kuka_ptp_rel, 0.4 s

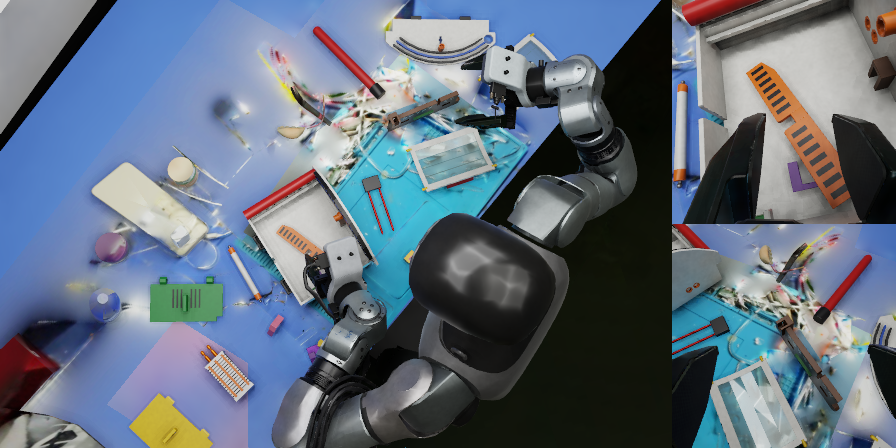R joints 10 -38 -66 -48 15 73 83, 175 -275 196, 72 35 -60, 41 -91 -4, 82. L joints -55 58 -80 -42 -72 25 61, 235 38 64, 70 -33 -63, -59 -76 -26, 37. Camera 130 154 1206, 10 -15 -98, -84 -55 0

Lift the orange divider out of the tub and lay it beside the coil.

L: PTP_REL {A1 6.65, A2 -9.62, A3 3.08, A4 3.77, A5 -1.92, A6 -7.63, A7 13.47}
L: GRIP(37.9)
